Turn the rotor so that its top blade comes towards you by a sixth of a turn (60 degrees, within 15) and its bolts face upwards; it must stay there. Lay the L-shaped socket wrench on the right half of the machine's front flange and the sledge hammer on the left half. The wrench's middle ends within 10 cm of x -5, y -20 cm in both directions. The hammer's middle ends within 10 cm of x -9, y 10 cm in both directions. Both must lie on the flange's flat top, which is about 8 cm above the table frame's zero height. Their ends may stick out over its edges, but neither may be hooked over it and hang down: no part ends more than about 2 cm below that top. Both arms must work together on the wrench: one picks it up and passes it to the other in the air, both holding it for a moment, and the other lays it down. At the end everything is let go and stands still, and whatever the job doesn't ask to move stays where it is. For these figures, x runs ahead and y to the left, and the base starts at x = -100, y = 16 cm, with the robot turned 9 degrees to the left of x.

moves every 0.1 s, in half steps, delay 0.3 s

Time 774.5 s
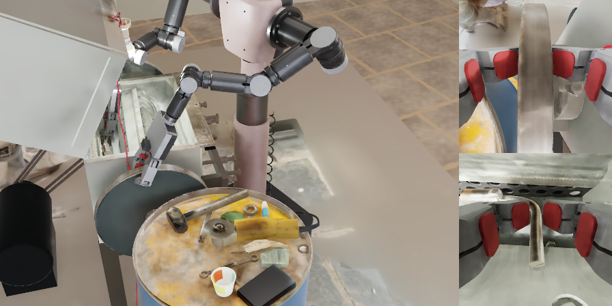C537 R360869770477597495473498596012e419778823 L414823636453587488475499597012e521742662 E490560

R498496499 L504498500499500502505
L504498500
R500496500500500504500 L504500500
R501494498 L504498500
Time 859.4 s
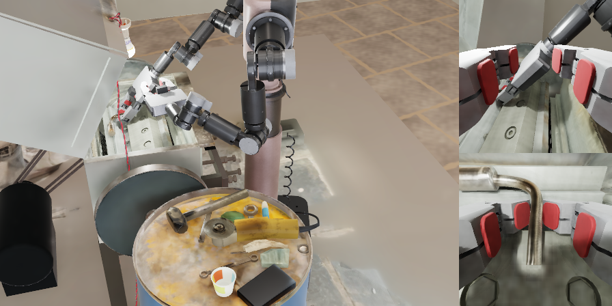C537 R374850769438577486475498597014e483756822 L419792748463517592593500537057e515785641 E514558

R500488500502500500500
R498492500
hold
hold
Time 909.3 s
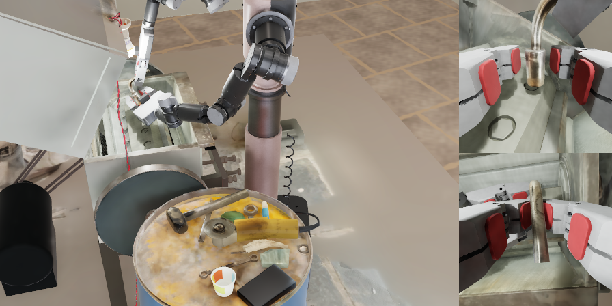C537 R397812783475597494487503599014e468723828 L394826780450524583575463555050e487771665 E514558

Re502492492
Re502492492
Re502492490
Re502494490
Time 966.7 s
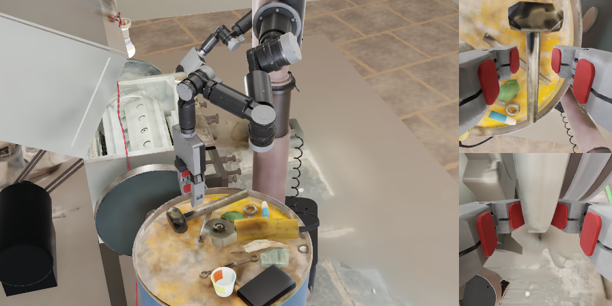C537 R418868848435574483476501597021e540770880 L465816606500600501451499587055e520726587 E514558

hold
R500502500
R500502502502500500507
hold
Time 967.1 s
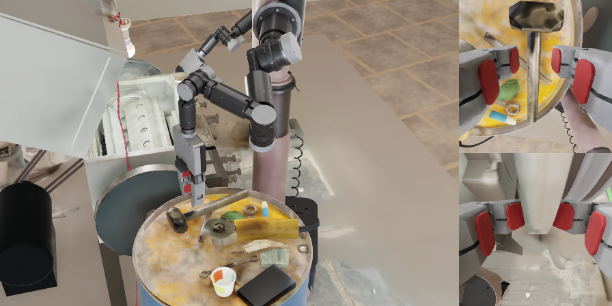C537 R417868848435574483476501597017e539770880 L465816606500600501451499587055e521726587 E514558

hold
hold
hold
R500498500
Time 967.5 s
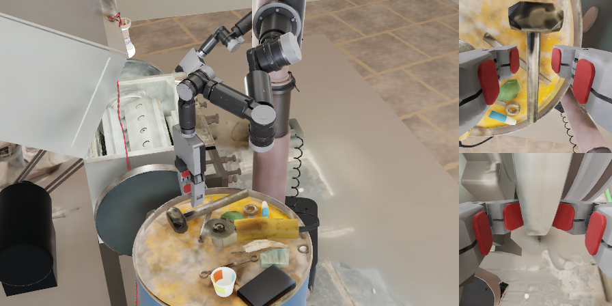C537 R417868848434574484476500597015e540771879 L465816606500600501451499587055e520726587 E514558

R502496500
R502494502
R500492502500500498500
R500488502e492488515
R500482500
R502480500500500498500
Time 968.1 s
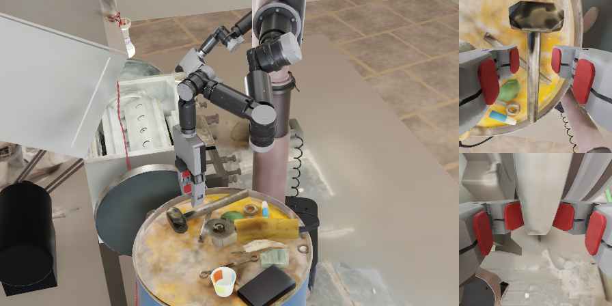C537 R417868848435574484476500597016e539770880 L465816606500600501451499587055e521726587 E514558

R502478502
R498474502502498498505
R498472502503500496500
R496472501
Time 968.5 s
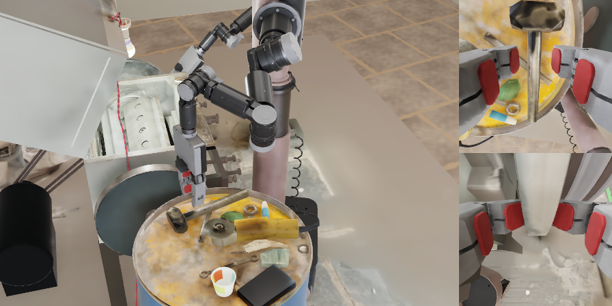C537 R417864848436575484476501597016e538768883 L465816606500600501451499587055e521726587 E514558

R496472499500498498500
R496474499
R494472501502500498500e489492505
R494472501
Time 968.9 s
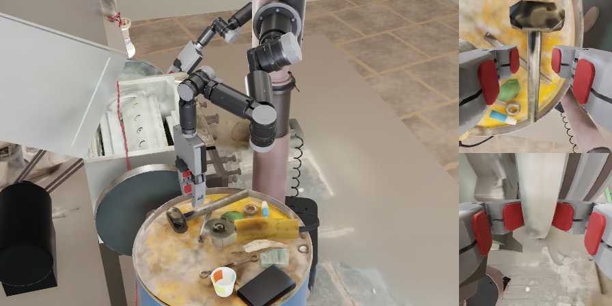C537 R416859848438577484476501597016e535765886 L465816606500600501451499587055e521726587 E514558

R492472499500500498500
R492474499503500496505
R490472499 L496500501
R490472499500498498505
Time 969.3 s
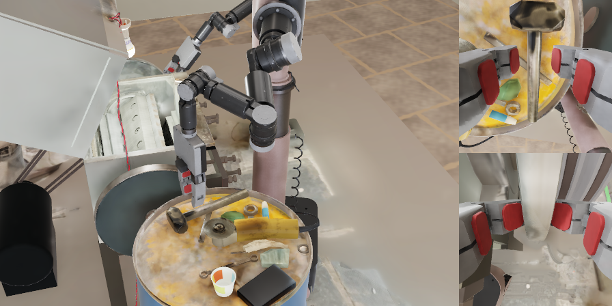C537 R416854848439578485476501597016e533763888 L465816606500600501451499587055e521726587 E514558

R490474499
R486472498
R488474498502500498500
R488474498
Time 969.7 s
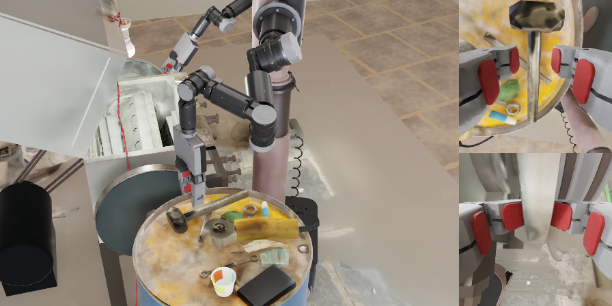C537 R414849848442580485476501597016e528760890 L465817606500600501451499587055e521726587 E514558

R484472498500500498500
R484474498
R482474498500500498500
R484476496
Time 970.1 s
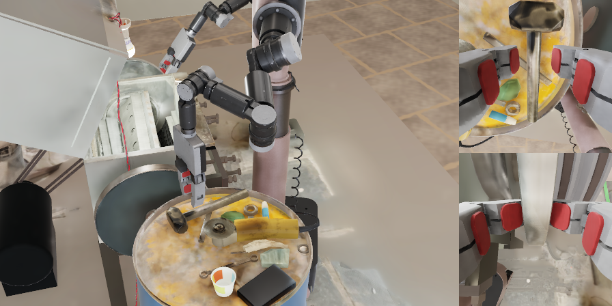C537 R412844847444581486476501597016e524757891 L465817606500600501451499587055e521726587 E514558

R482474496502500498500
R480476495
R479474493
R481476493500500498500
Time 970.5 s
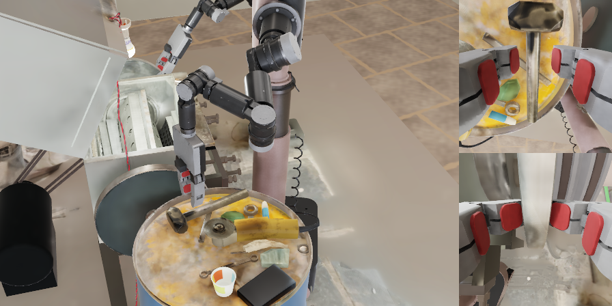C537 R409840847446583486476501597016e519754890 L465817606500600501452499588055e520726587 E514558

R478476495
R476476495500500498500
R478478495
R475476493500500498500
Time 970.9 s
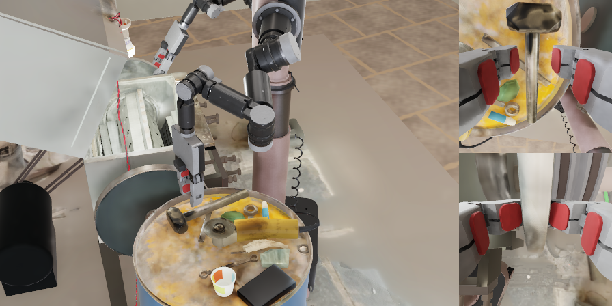C537 R406836846447584487476500597016e514751889 L464817607500600501452499588055e519726587 E514558

R477480493
R475480493
R475480493500500498500
R475482491
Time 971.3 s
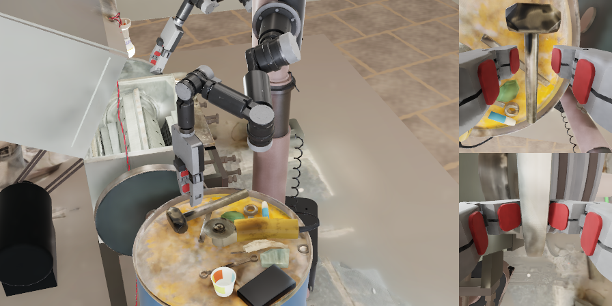C537 R402832845449585487476500597015e508748886 L464817607500600501452499588055e519726588 E514558

R473482491500500498500
R475482491
R477484491500500498500
R483490494
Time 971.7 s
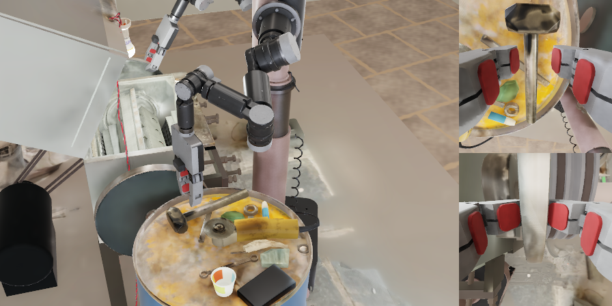C537 R398828844450586487476500597015e504744883 L464817607500600501452499588055e519726588 E514558

R483490492
R483490492
R483492492500500498500
R489494495e483482490
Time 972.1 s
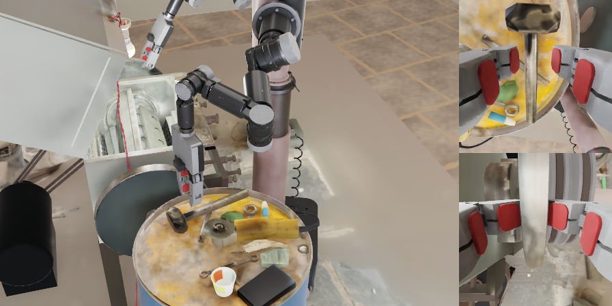C537 R394826843451586488476500597015e499741880 L464817607500600501452499588055e519726588 E514558

R491494495
R488494497
R487494494500500498500
R487494494
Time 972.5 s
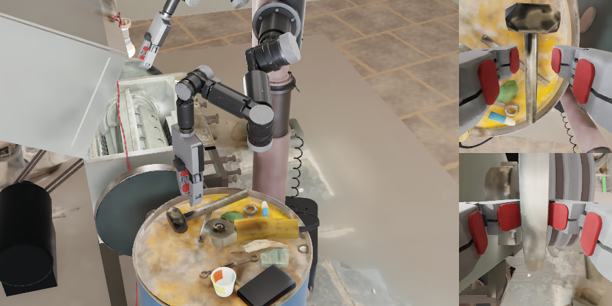C537 R391825842452587488476500597015e497739878 L464817607500600501452499588055e519726588 E514558

R489492495
R491494495
R489496495
R491496495
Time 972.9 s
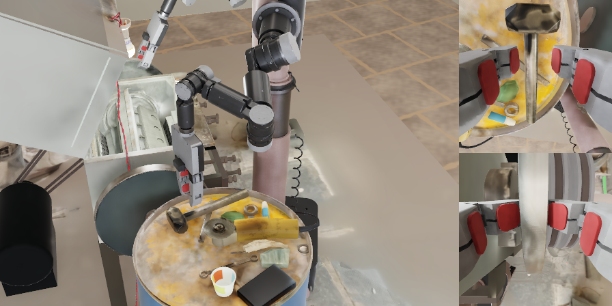C537 R390824842453588488476500597015e494736875 L464817607500600501452499588055e519726588 E514558

R493494495500500498500
R493496495e487484490
R491496495
R492496497
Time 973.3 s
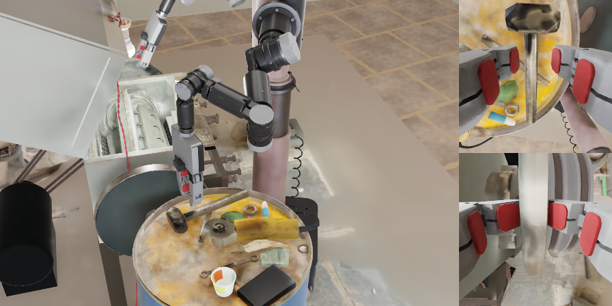C537 R388823842453588488476500597015e493735874 L464817607500600501452499588055e519726588 E514558

R495496495
R495496495
R494496497
R492496497
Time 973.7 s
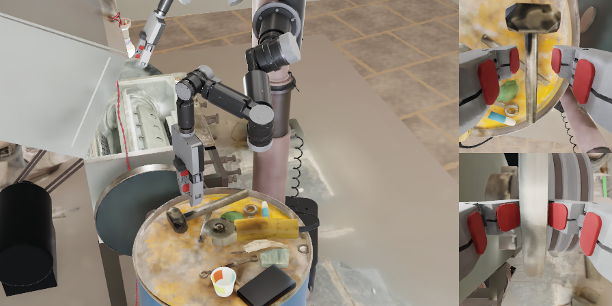C537 R387823841454588488476500597015e492733873 L464817607500600501452499588055e519726588 E514558

R493498495
R493498495
R495496495
R494496497
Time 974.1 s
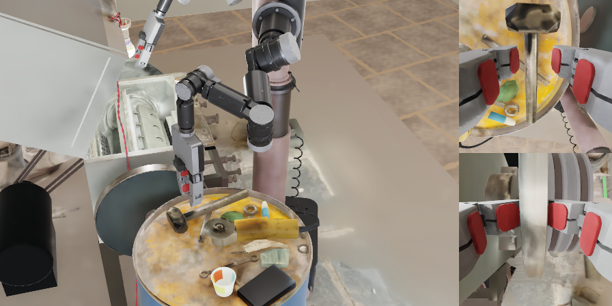C537 R386823841454588488476500597015e491732872 L464817607500600501452499588055e519726588 E514558

R495498495500500498500
R497498496e491490489
R494496497
R496498498
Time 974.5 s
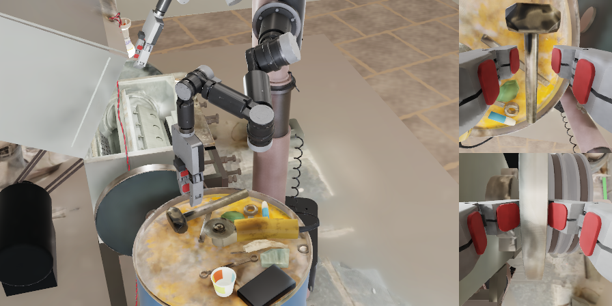C537 R385823841454588488476500597015e490732871 L464817607500600501452499588055e519726588 E514558

R498498498
R498498498
R498498498
R499498496
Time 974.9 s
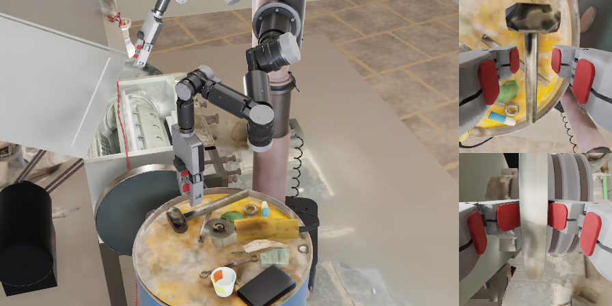C537 R385822841455588489476500597015e490731870 L464817607500600501452499588055e519726588 E514558

R498498498
hold
hold
R499500496
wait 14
R500496500500500500510
R500492500500500500510
R502490498500500500513
R504490499500500500517
R504490501500500500519
R504494503500498500519
R502496500500498500516
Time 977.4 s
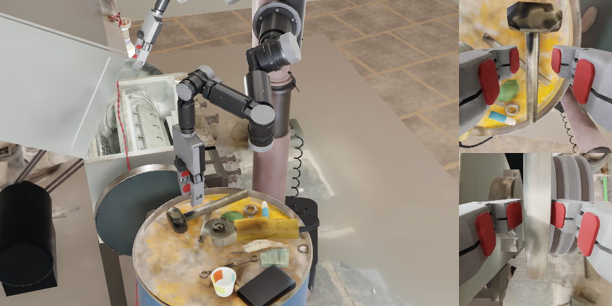C537 R385821840455588488476500597034e489731870 L465817607500600501452499588055e520726587 E514558

R500498500500500500512
hold
hold
hold
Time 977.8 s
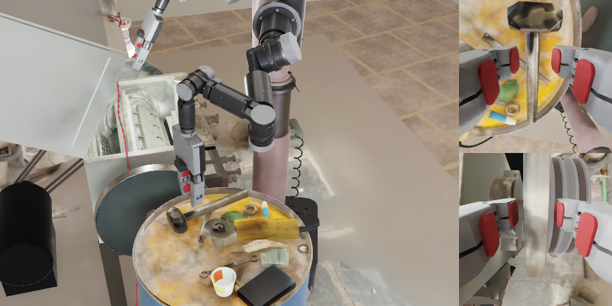C537 R385820840454588488475500597061e489730871 L465817607500600501452499588055e520726587 E514558

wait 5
R506500501
R514502504
R519508507500500502500
R523510507499500504500
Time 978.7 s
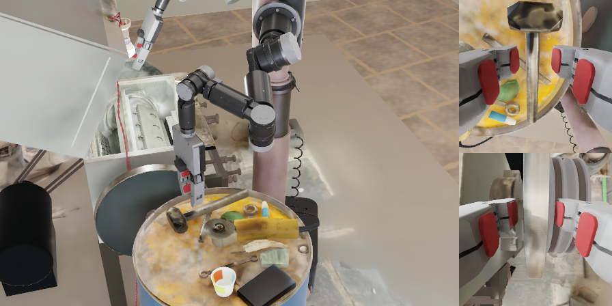C537 R385820840454588488475500597062e490731872 L465817607500600501452499588055e520726587 E514558

R527510508
R521508507500500502500
R519510507
R525514507500500502500
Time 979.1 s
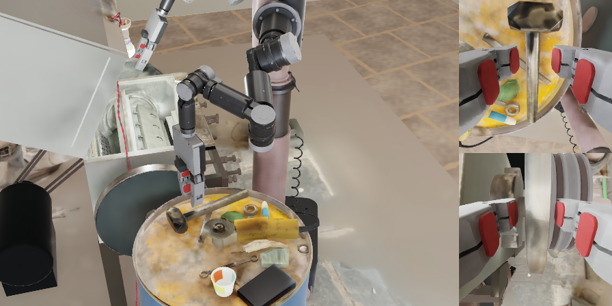C537 R389821841453587488475500597062e493734876 L465817606500600501452499588055e520726587 E514558

R525512507499500504500
R521510507
R519512507e523524509
R521514507498500502500e529530512
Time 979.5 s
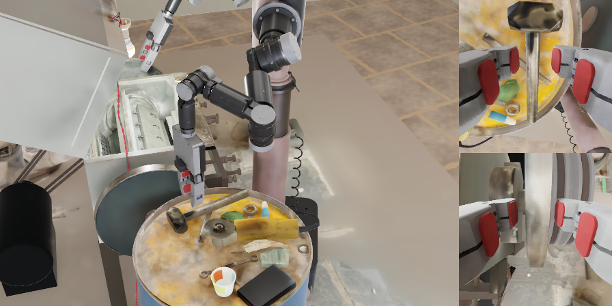C537 R394823842451586487475500597062e498738882 L465817606500600501452499588055e520726587 E514558

R523516507497500504500
R520514505
R520514505
R521516507500500502500
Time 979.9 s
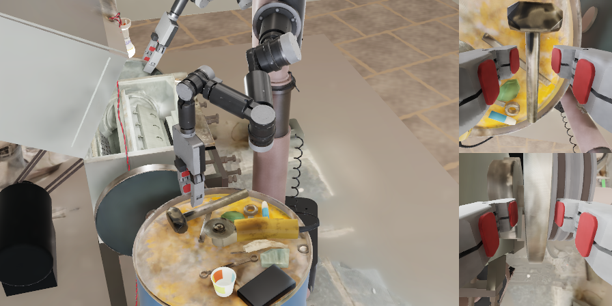C537 R398825843450585487475500597062e503743885 L465817607500600501452499588055e520726587 E514558

R521518507499500504500
R519516507
R518516504
R518518504500502502500
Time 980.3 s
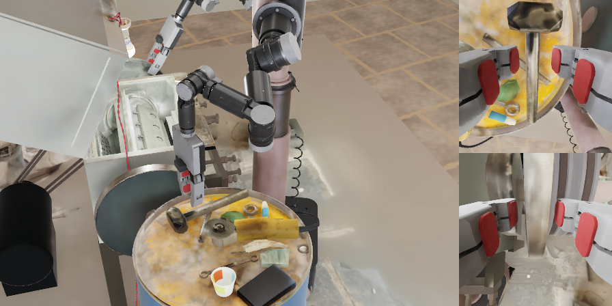C537 R402828844448585486475500597062e508747888 L465817607500600501452499588055e520726587 E514558

R520520505499502504500e533524506
R518518504
R516518504498500502500
R518520504
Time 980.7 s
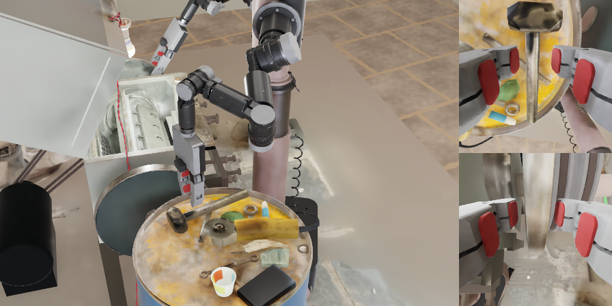C537 R407832845446583487476500597062e514750890 L465817607500600501452499588055e520726587 E514558

R519524507500500502500
R514518504
R516520504500500502500
R516520504
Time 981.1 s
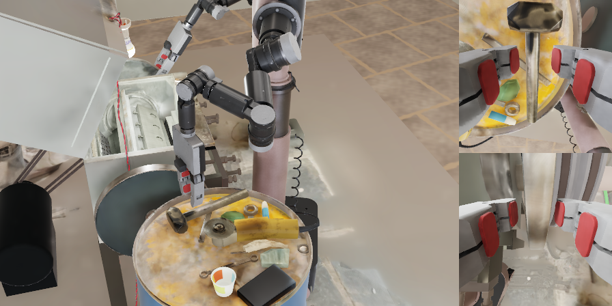C537 R410837846445582486476501597062e519754891 L465817607500600501452499588055e520726587 E514558

R517524506500500502500
R512518504
R514522504
R512524504500500502500
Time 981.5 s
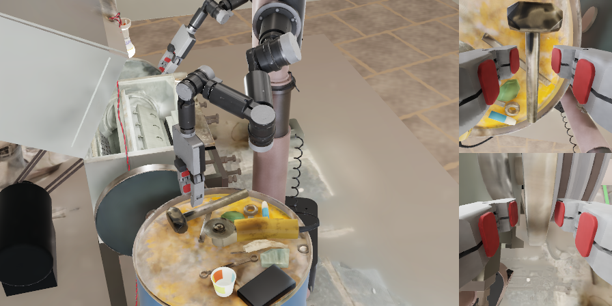C537 R413841847443581485475500597062e524756892 L465817607500600501452499588055e520726587 E514558

R512526504499500504500
R512522502
R512522502
R510524503498500502500
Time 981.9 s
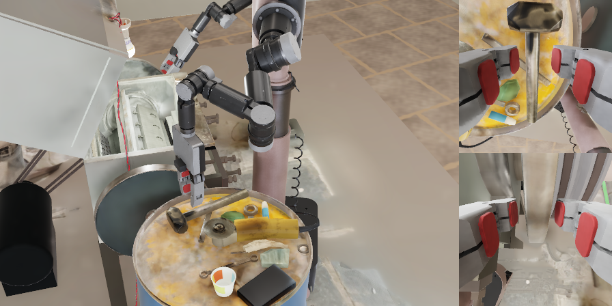C537 R415844848442580485475500597062e528758892 L465817607500600501452499588055e520726587 E514558

R510526503498500504500
R510522503
R508522501500500502500
R506524503
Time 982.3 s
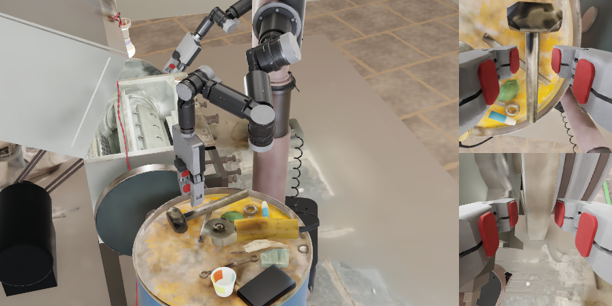C537 R417850848440578484475501597062e533761891 L465817607500600501452499588055e520726587 E514558

R508526503500502502500
R506520501
R506522499500500502500
R502520500
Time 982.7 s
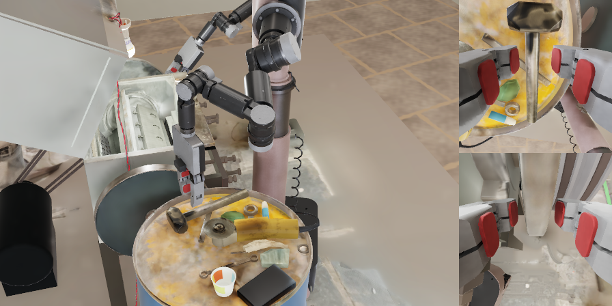C537 R418855849438577484475500597062e536764889 L464817607500600501452499588055e520726587 E514558

R504520501
R502516500498500502500
R502516500
R504512502
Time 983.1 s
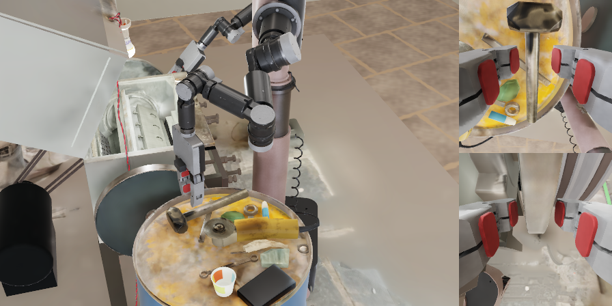C537 R419859849437576484476500597062e539766887 L464817607500600501452499588055e520726587 E514558

R502508500
R500510500500500502500
R500510500
R502510500
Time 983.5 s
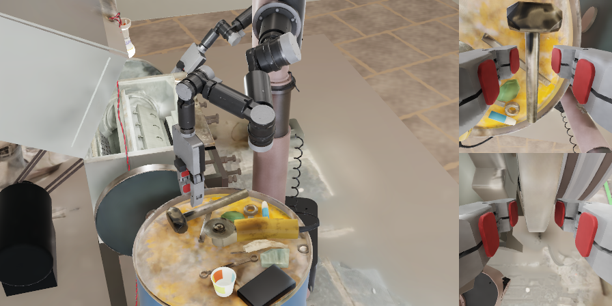C537 R419863849437576484476501597062e540767885 L464817607500600501452499588055e520726587 E514558

R500508500
R500506500
R500506500500500502500
R500506500
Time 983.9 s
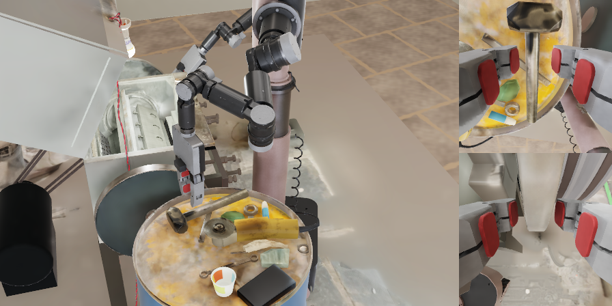C537 R419865849436575483476501597062e541768883 L464817607500600501452499588055e520726587 E514558

R502506500
hold
R502502500500500500490
R500500500500500500490
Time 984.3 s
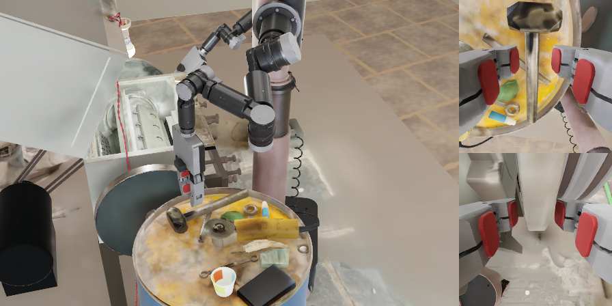C537 R419866849435574483476501597062e541769882 L464817607500600501452499588055e520726587 E514558

hold
hold
hold
hold
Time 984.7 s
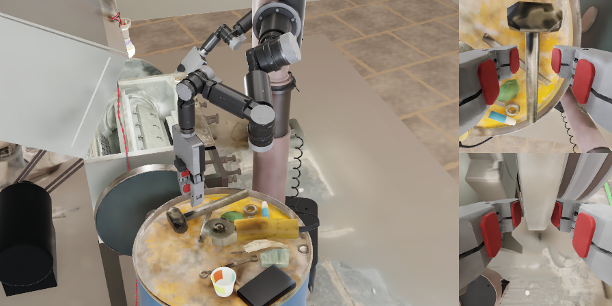C537 R419867849435574483476501597051e541769882 L464817607500600501452499588055e520726587 E514558

hold
hold
R500500500500500500494
R500500500500500500494
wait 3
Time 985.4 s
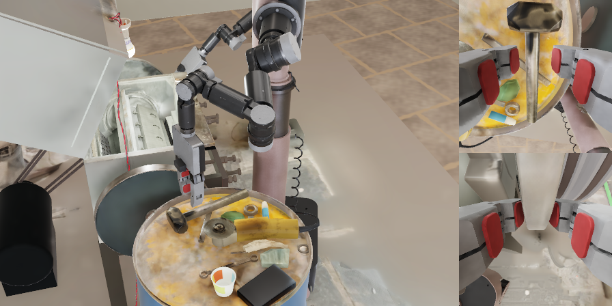C537 R420867849435574484476501597043e541769882 L464817607500600501452499588055e520726587 E514558

R500500500500500500496
hold
R500500500500500500507
hold
R500500502500500500495
R498500500
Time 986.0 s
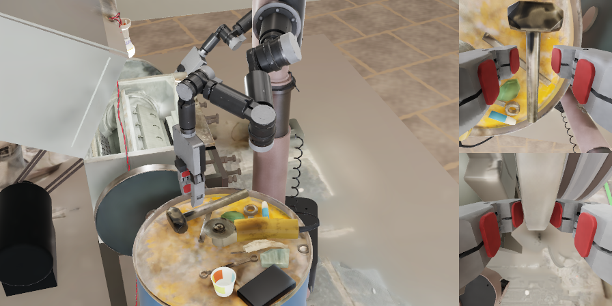C537 R419867849435575483476501597038e541769882 L465817606500600501452499588055e520726587 E514558

R498500500500500500508
R500502500
R498502500500500500495
hold
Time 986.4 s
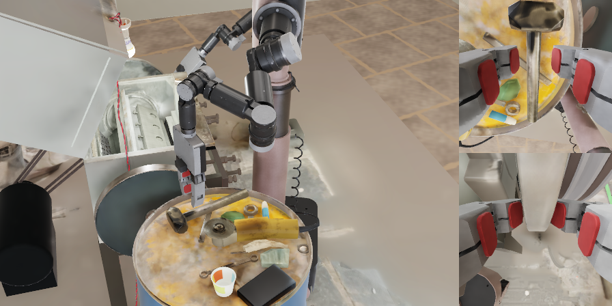C537 R419867849435574483476500597032e540770882 L465817606500600501451499587055e520726587 E514558

R498502500500500500507
hold
R498502502500500500496
R498502502
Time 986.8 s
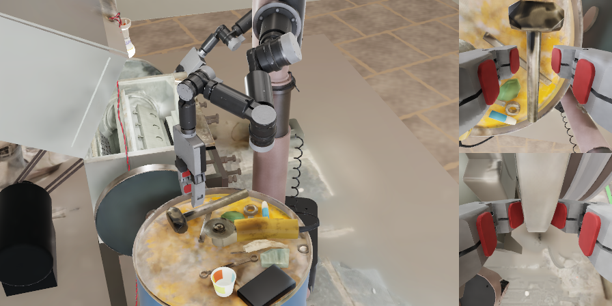C537 R418867849435575483476501597027e540770881 L465817606500600501451499587055e521726587 E514558

R498502500
R500502500502500500505
R500502500500500500496
hold
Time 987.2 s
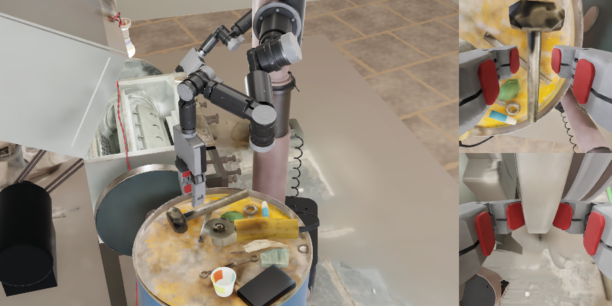C537 R418868848435574483475501597020e539770881 L465817606500600501451499587055e521726587 E514558

R498502502
R500502502502500500506
R502500502502500500506
hold
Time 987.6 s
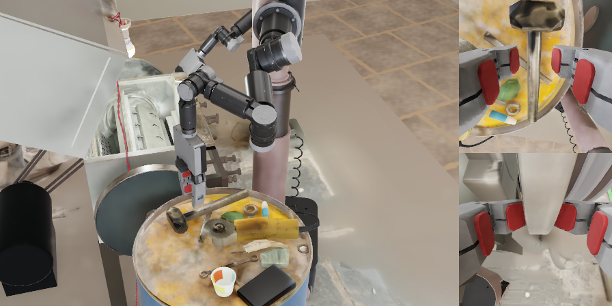C537 R417868848435574483475501597014e539770880 L466817606500600501451499587055e521726587 E514558

R502500502500500500506
R502500502500500500505
hold
hold
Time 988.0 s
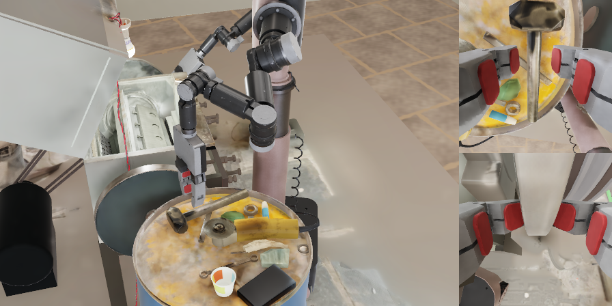C537 R416868848435574483475500597015e539770880 L465817606500600501451499587055e521726587 E514558

hold
R502498502
hold
R502494500
R502490500
R502488502
R502484502500500498505
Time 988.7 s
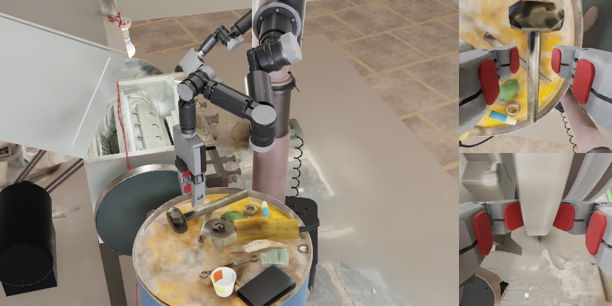C537 R417868848435574483475500597016e539770880 L465817606500600501451499587055e521726587 E514558

R502480502501500496505
R500476502502500498505
R498474502502500498506 L498498502
R500472502500500498506 L498498502
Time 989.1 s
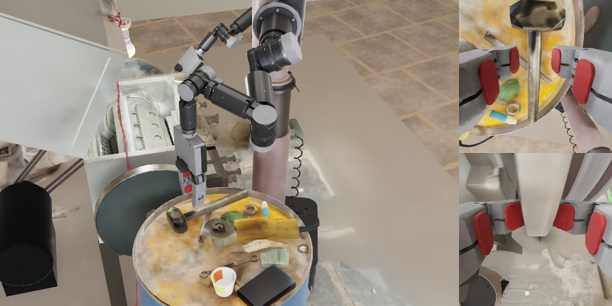C537 R417866848436575483475501597016e538769882 L466817606500600501451499587055e521726587 E514558

R498472502500500498500 L496498501
R498472502 L496498501
R496472501500500498506 L497500504
R496474501503500496505 L495500503
